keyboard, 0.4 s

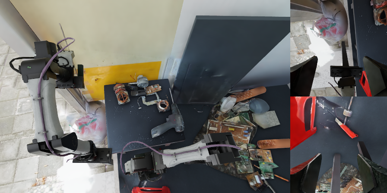R 38 901 42, -28 96 -7, -22 1 97, 68. L -322 601 364, -2 89 46, 100 1 1, 87. Camera 1255, 2 89 46, 100 -2 0

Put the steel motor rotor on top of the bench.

R> f52 i1 q4
